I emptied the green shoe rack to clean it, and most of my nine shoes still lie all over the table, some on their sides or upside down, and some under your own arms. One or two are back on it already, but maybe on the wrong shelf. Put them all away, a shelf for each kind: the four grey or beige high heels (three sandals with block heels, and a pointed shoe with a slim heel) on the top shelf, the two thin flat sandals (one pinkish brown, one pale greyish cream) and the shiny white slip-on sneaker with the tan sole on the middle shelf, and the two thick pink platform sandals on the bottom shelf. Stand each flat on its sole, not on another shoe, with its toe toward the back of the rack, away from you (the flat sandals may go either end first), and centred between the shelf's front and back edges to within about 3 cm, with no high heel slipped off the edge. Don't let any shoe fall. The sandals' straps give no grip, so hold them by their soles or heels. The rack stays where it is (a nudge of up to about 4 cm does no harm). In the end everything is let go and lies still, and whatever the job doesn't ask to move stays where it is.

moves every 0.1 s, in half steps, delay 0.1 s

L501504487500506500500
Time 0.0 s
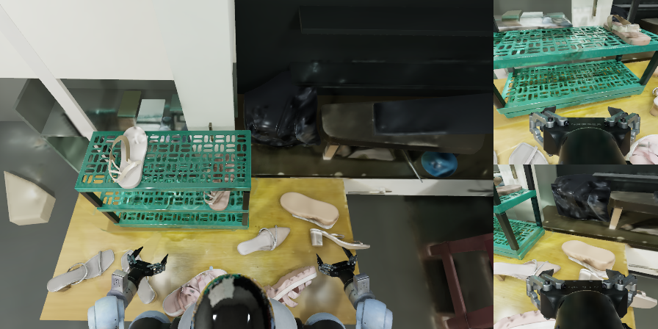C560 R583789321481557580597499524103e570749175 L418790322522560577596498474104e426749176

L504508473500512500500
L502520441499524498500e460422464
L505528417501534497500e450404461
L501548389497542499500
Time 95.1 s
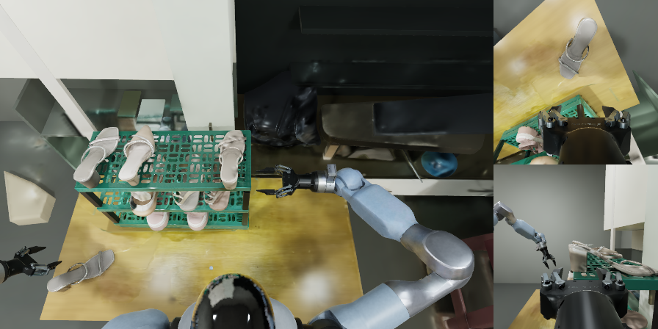C560 R511721360400500502502500600069e626686286 L329778311526585545419495558084e368666228

L438626443482530509500e462580573
L445618446481530511500
L452606453482528509500
L465570473490520507500
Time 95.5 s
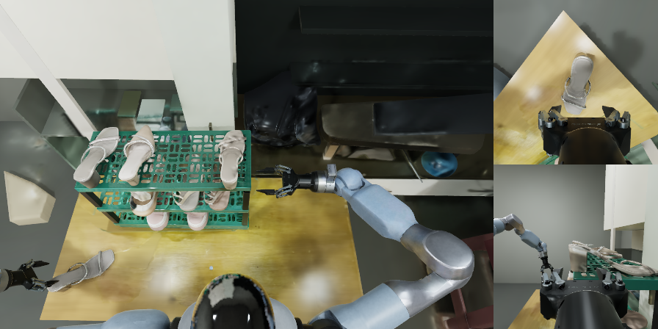C560 R511721360400500502502500600069e626686286 L319804300528592527434499575084e360682240

L475546481493512504500
L485518488497506502500
L497504495
L499498496
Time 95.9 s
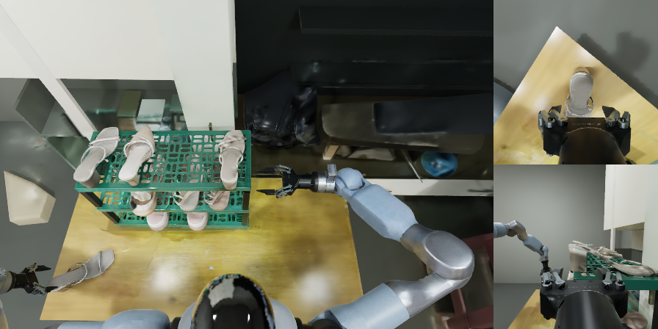C560 R511721360400500502502500600069e626686286 L315812298528594521440500580084e359692244

L498498494
L498498494
L501498494
hold
hold
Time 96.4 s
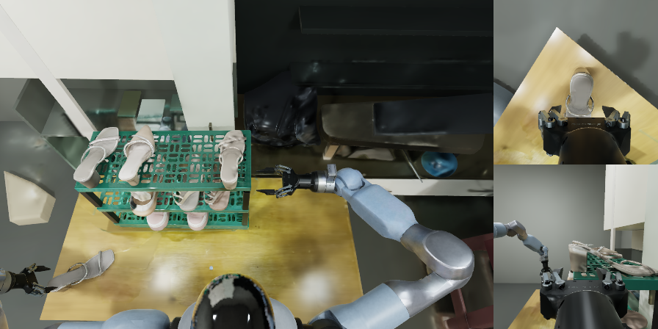C560 R511721360400500502502500600069e626686286 L315812297528594521440500580084e359692244

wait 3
L501508502
L505518504500502500500
L513540508500504500500
L519554514500504500500
L523564516500504500500
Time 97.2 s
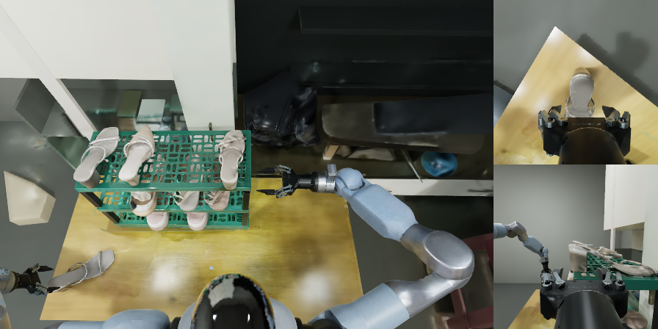C560 R511721360400500502502500600069e626686286 L316817298528594520442500581084e359695245

L521568517
L520562516
L518554512
L510538508
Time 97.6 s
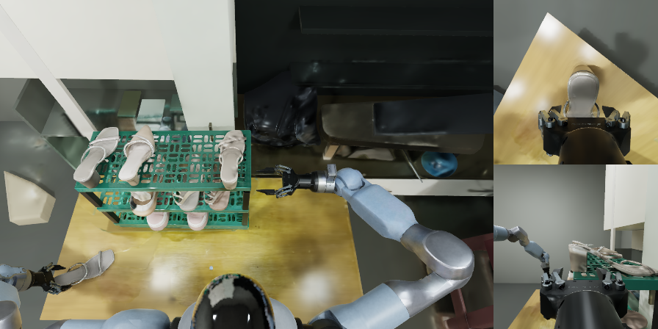C560 R511721360400500502502500600069e626686286 L320830301528594520443500582084e358703247

L508530504
L504520502
L503514501
L500508500
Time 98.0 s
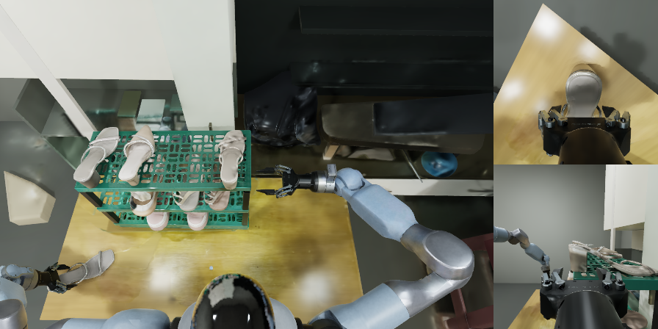C560 R511721360400500502502500600069e626686286 L322834303528594520443500582084e359706249

L500506500
hold
hold
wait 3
L500500500500502500460
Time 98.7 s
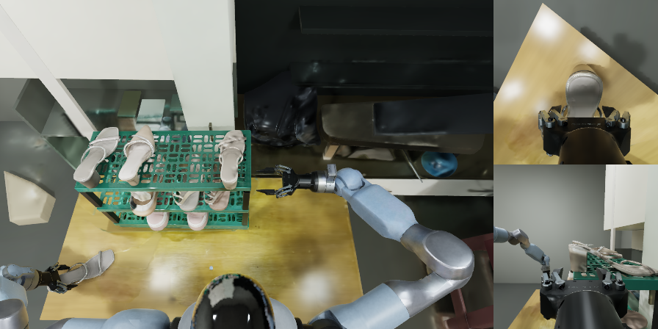C560 R511721360400500502502500600069e626686286 L322835302528594520443500582084e359707249

L500500500500502500460
L502498499500500500460
L500500500500500500460
L501500502500500500460
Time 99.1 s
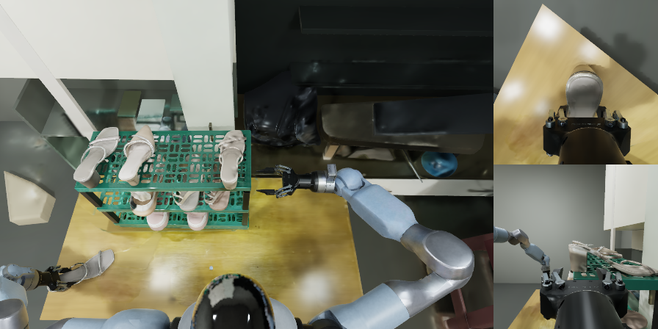C560 R511721360400500502502500600069e626686286 L322835302528594519443500582056e359707249

L500498500500500500460
L500500500
hold
L500492500
L500484500
L498466501
